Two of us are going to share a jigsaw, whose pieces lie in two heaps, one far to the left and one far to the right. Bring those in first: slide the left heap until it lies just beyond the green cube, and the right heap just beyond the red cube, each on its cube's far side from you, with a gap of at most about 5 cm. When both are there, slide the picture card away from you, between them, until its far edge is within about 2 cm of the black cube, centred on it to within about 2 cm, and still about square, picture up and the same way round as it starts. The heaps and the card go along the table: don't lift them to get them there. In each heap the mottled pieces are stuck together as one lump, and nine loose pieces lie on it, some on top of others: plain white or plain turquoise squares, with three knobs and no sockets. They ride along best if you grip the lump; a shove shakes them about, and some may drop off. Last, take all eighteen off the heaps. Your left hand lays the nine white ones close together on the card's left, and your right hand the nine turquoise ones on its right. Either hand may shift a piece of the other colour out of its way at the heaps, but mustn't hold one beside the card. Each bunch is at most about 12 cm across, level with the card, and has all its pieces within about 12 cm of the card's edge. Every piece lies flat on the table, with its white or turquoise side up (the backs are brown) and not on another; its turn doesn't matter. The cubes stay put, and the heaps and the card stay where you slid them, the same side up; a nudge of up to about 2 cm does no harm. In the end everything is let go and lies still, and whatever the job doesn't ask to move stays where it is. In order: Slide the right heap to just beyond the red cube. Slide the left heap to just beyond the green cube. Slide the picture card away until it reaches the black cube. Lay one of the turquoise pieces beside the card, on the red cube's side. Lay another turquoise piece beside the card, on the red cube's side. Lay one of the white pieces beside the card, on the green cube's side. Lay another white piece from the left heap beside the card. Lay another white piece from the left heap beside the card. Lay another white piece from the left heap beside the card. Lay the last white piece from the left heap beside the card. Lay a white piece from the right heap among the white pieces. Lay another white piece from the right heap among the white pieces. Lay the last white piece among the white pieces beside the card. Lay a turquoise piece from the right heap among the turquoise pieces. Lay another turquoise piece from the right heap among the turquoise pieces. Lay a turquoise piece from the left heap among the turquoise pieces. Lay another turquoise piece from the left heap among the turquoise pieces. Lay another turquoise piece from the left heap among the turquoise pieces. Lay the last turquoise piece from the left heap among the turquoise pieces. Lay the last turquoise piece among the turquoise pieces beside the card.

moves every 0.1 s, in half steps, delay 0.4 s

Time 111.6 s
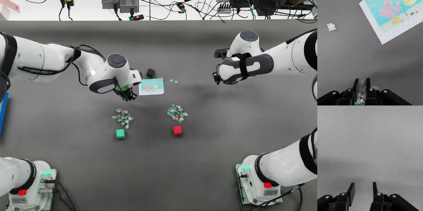C566 R589738389500600500599500516035e615591306 L460744370497600502589504454017e387603315

L520516593496514498500
L520516589496510498500
L518524587498506500500
L516530584
L514534560
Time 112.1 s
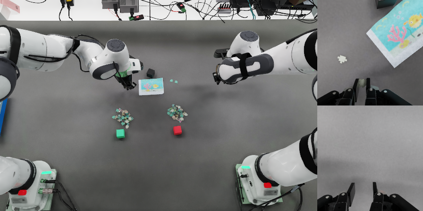C566 R589738389500600500599500516035e615591306 L460746388500600501581501442017e387611324

L511534538
L510528518
L506520510
L506512508
L504508510
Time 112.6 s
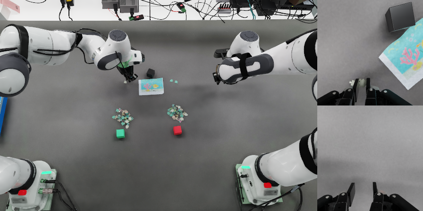C566 R589738389500600500599500516035e615591306 L462750400501600500580499440017e387619330

L504506510
L502508510
L502508510
L502508510
L504508510
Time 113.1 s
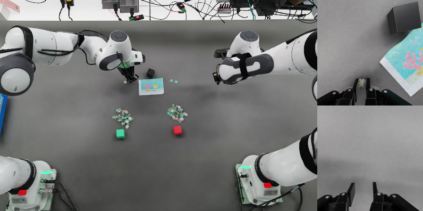C566 R589738389500600500599500516035e615591306 L463753400501600499580498440017e388622332

L504506510
L504506508502502504511
L502504506502502502511
L500502504500500502510
L496500502
L496498502
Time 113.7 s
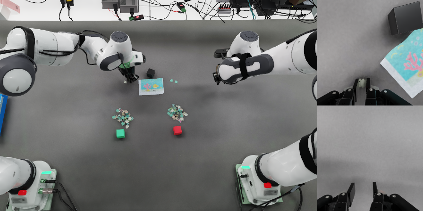C566 R589738389500600500599500516035e615591306 L463753401501600499580499440017e389622332

hold
hold
hold
hold
hold
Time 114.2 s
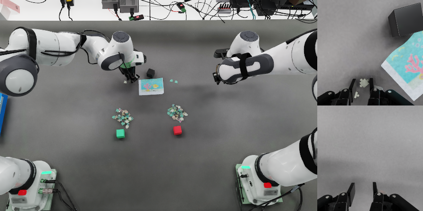C566 R589738389500600500599500516035e615591306 L463754402500600500579500439028e389623333

L501482478
L501464460500502500500
L502456430500506500500
L499452406500510500500
L491454398502512502500
L485460392502514500500
L483466390504516500500
L483472395504516498500
L483478393504520498500
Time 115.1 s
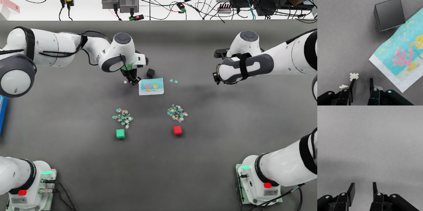C566 R589738389500600500599500516035e615591306 L466751395500600498577499436028e389620330

L483480393504522498500
L483482397504522498500
L485484398504522498500
L485486398504522498500
L485486402504522498500
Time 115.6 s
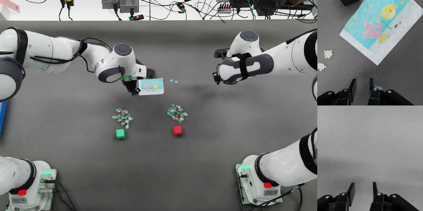C566 R589738389500600500599500516035e615591306 L467748375499600498569499427028e388611323

L484490408504520498500
L484490420506516498500
L484492432506514498500
L484492444506510498500
L483490454506508498500
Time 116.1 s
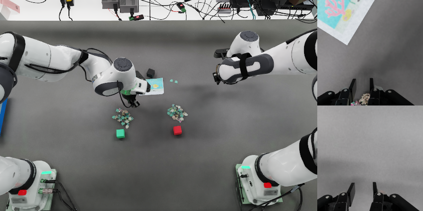C566 R589738389500600500599500516035e615591306 L468748359499600497561499420028e388606318

L485492464504504496500
L485492470
L485494474
L487494476506498498500
L487494476506498498500
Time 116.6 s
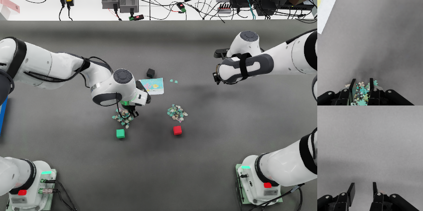C566 R589738389500600500599500516035e615591306 L468750348498600498554499416028e389604315

L489496474506498498500
L489494480506498498500
L486492488506498498500
L486490494506496496500
L486488498506496496500
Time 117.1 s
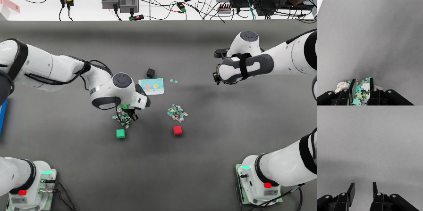C566 R589738389500600500599500516035e615591306 L467751345499600497553499415028e390604314

L486488498506496496500
L486488496504498498500
L486488496
L488488496
L494490498
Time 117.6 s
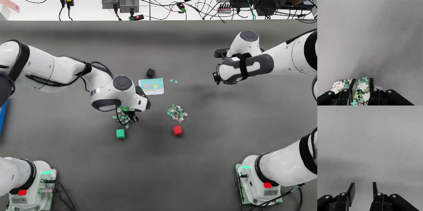C566 R589738389500600500599500516035e615591306 L468752343499600498553499415028e390603314

L498494498
hold
L504504498
L504506498
L504506498
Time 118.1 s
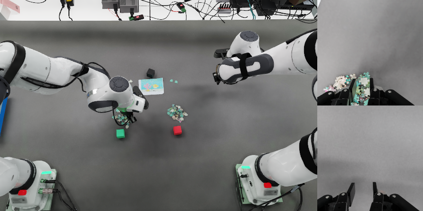C566 R589738389500600500599500516035e615591306 L465750343499600500553501415028e389601312

L504506498
L504506498
L504506498
L504506498
L504506498
L504512500
L502518500500500500500
L504516502
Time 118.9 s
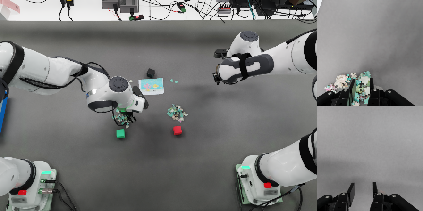C566 R589738389500600500599500516035e615591306 L465750343499600500554501416028e389601311

L504516502
L506514504
L506512504
L506512506
L506510506
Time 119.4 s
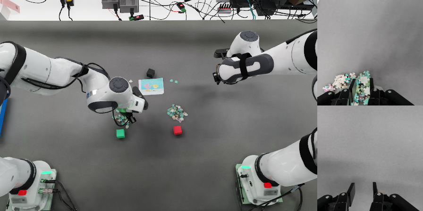C566 R589738389500600500599500516035e615591306 L465751342499600500554500416028e390601311

L506510508
L508508508
L508508508
L508506508
L508506508
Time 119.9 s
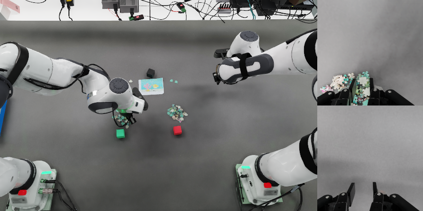C566 R589738389500600500599500516035e615591306 L465753342499600499554500416028e390602312

L508506508
L508506508
L506506508
L506504506
L504502504
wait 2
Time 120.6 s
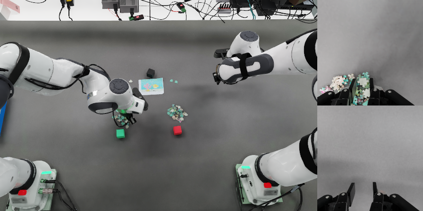C566 R589738389500600500599500516035e615591306 L465753342499600500554500416028e391602312

hold
L498500500
L498502500
hold
hold
